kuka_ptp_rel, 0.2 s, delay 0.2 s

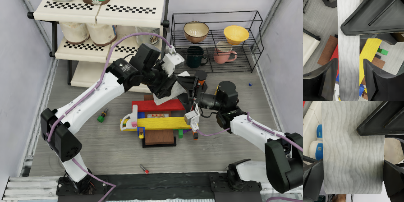R joints 17 72 31 34 -55 -96, 312 -82 242, 30 95 -5, 0 5 100, 95. L joints -45 98 100 -46 14 12, 296 -35 263, 33 -66 -67, -89 -46 3, 45. Camera -193 21 953, 53 0 -85, -2 -100 -1

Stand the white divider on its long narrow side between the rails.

R: GRIP(54.8)
L: PTP_REL {A1 -0.24, A2 0.65, A3 -0.06, A4 0.85, A5 -0.17, A6 -0.16}
L: GRIP(44.5)
